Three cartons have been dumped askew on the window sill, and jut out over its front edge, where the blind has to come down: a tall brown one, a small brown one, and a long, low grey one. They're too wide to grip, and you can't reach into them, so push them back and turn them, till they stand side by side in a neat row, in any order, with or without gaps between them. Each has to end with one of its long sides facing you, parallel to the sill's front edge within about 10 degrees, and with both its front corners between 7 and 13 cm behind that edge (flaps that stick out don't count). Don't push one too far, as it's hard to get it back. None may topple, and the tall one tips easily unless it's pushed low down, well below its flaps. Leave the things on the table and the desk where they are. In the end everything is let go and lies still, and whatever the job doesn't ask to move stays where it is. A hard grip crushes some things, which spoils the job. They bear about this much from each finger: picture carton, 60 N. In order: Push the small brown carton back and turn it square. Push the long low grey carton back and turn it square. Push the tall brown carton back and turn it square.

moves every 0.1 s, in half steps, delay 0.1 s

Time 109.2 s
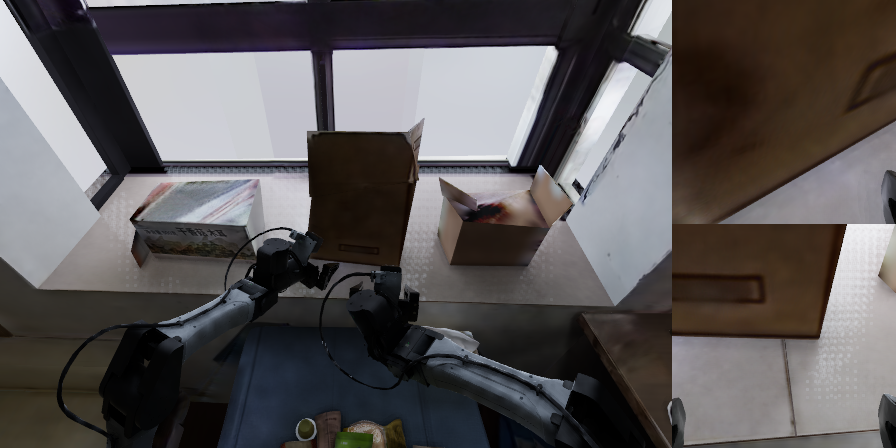C544 R521661363510534594599499490098 L487669397562536569575498434098

L498500492500494500500
L495502495500494498500
L493502497500494498500
L491504496498494500500
L491504496498494500500
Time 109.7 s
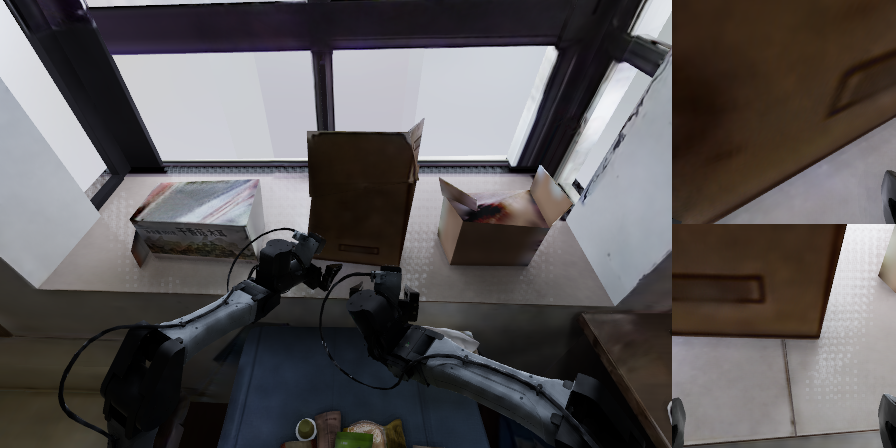C544 R521661363510534594599499490098 L488669396563536569575498434098

L491504496498494500500
L493504495498494498500
L495500495
L497492496
L498486498
